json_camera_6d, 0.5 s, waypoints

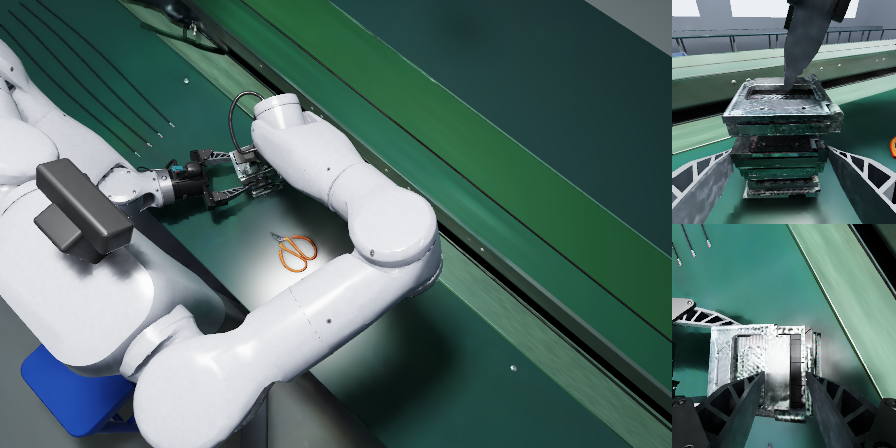R -158 -145 974, -27 6 96, 91 -31 28, 32. L -220 -115 1018, 87 -24 43, 38 89 -27, 75. Camera 1017, 0 -29 -96
{"right": {"position": [-0.158, -0.145, 0.974], "rotation": [-0.309, -0.951, -0.032, 0.911, -0.305, 0.276], "gripper": 0.032}, "left": {"position": [-0.220, -0.115, 1.018], "rotation": [0.319, -0.394, -0.862, 0.376, 0.887, -0.266], "gripper": 0.075}}

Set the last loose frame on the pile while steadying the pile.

{"right": {"position": [-0.162, -0.143, 0.989], "rotation": [-0.299, -0.954, -0.032, 0.914, -0.296, 0.279], "gripper": 0.052}, "left": {"position": [-0.221, -0.115, 1.018], "rotation": [0.319, -0.394, -0.862, 0.377, 0.887, -0.266], "gripper": 0.068}}
